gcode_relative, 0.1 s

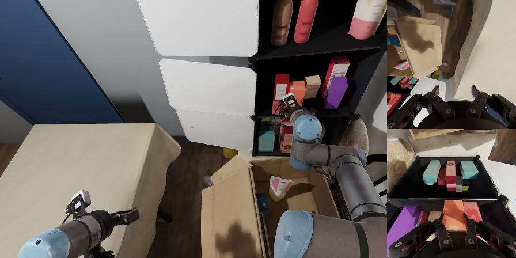R 835 -331 398, 78 -13 -62, 17 99 0, 53. L 377 316 590, 51 1 -86, -3 100 -1, 88. Camera 160 -42 1254, 59 15 -79, -1 -98 -20

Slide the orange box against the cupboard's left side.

T1 G91 G1 X1.6 Y4.3 Z0.1 A-0.1 B0.1 C0.1 S40.9
